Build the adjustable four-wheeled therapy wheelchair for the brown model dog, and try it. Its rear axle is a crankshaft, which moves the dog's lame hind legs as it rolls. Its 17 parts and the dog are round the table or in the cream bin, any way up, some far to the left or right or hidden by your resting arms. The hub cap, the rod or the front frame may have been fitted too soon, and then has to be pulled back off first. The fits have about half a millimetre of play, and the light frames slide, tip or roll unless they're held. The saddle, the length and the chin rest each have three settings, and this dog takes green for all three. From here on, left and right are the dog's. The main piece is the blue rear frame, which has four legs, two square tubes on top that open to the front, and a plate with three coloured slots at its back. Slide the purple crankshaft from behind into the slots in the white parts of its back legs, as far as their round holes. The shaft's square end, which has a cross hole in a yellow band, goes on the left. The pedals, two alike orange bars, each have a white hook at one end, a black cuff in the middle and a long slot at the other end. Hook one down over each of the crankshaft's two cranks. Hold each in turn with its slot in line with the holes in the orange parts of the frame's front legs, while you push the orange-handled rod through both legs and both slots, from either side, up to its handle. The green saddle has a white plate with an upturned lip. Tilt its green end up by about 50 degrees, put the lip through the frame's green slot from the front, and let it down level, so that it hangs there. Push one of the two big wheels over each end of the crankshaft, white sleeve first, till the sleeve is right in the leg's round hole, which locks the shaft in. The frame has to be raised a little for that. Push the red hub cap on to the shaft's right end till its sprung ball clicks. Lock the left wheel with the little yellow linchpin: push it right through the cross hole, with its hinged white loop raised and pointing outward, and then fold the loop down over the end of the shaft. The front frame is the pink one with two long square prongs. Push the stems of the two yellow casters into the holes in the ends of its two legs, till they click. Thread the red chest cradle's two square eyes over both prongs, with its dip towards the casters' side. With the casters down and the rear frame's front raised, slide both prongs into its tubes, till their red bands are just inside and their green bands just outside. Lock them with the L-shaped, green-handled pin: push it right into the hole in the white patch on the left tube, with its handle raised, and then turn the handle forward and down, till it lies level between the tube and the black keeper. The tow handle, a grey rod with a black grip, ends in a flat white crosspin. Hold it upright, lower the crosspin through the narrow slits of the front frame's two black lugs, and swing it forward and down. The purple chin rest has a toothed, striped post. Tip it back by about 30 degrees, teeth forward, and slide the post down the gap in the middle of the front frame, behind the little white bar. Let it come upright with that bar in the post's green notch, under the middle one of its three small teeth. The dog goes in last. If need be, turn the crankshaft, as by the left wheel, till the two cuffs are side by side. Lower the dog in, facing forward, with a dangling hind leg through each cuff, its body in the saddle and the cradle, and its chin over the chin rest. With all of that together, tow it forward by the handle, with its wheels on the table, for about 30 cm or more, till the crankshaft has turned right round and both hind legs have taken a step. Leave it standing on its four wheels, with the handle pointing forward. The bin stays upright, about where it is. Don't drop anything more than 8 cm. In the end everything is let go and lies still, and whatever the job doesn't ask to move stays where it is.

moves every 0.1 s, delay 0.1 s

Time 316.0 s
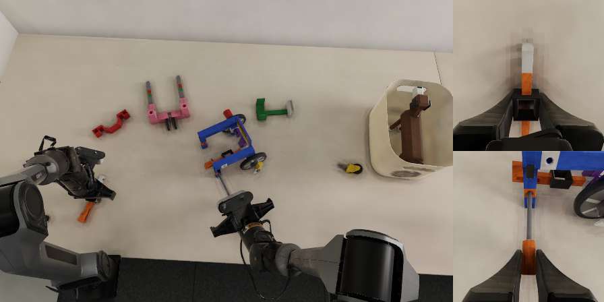C568 R504716301471572563590499543013 L410716304497599489597500474025

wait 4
L500498500
L500495500
L500487500
L500479500
L502476515
L505477531501499500490
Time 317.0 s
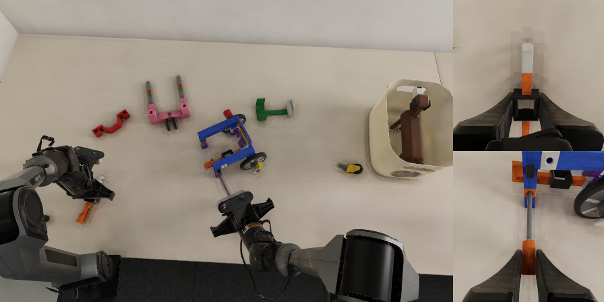C568 R504716301471572563590499543013 L410713304496599488596500474025

L511482550
L517488559501497499490
L525494562500496498490
L530496561500496498490
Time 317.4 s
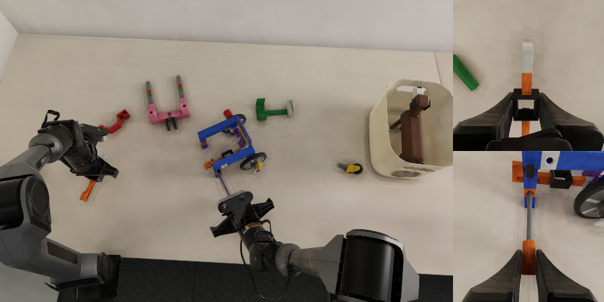C568 R504716301471572563590499543013 L414709322496599490596501473025

L532499554500497498490
L532501548500497498490
L524507532500497498490
L516513519
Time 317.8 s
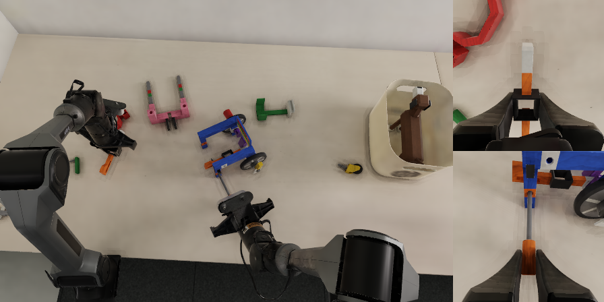C568 R504716301471572563590499543013 L424711338497599490597500475025

L508512508
L504509507
L503503507
L503500506
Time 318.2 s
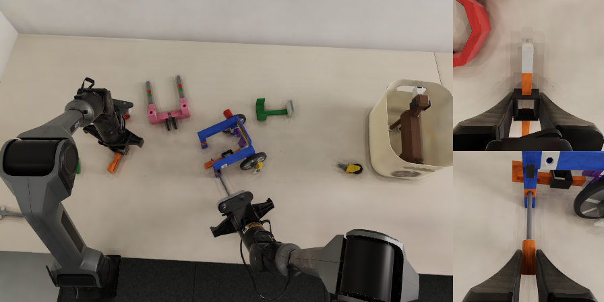C568 R504716301471572563590499543013 L425715338498599488597499476025

L503498505
L502498505
L502498504
L502498504
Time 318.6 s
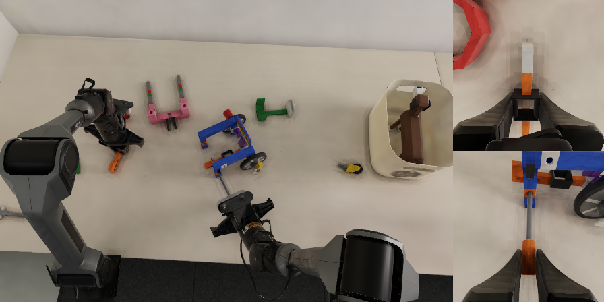C568 R504716301471572563590499543013 L425715338498599488597499476025

L501498504
L501498503
L500498502
hold
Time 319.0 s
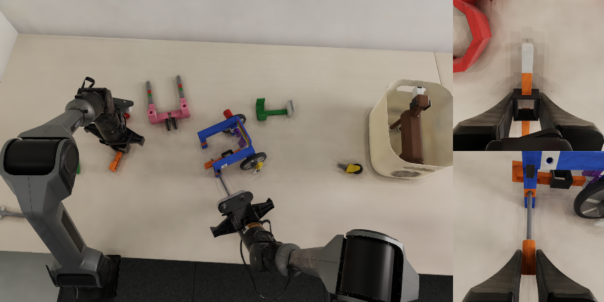C568 R504716301471572563590499543013 L426715339499599489597499477025

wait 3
L500502501
L501504501
L501505501
L500506500
L500505500
L500505500
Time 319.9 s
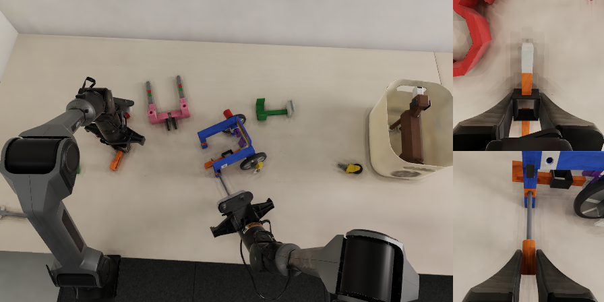C568 R504716301471572563590499543013 L426716340499599490597499477025

L500504499
L500503499
L500502499
L500502498
L500502499
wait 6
L500500500
hold
hold
hold
L500500500500500500514
L500500500500500500509
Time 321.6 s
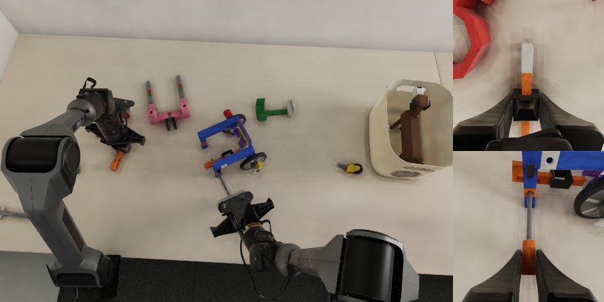C568 R504716301471572563590499543013 L426716340499599490597499477026

L500500500500500500507
L500498501
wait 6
L500496501
L500494501
L500489502
L500484503
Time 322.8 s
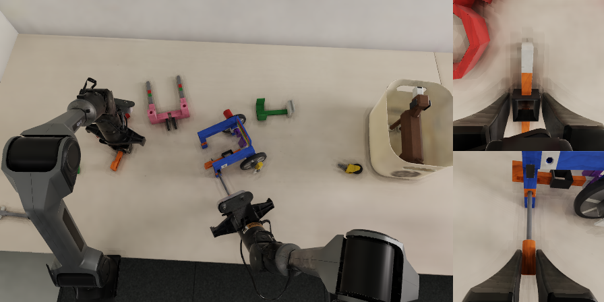C568 R504716301471572563590499543013 L426716340499599489597499477034

L497479503501500501500
L494478502502499502500
L482480502505497505492
L471484502509496509492
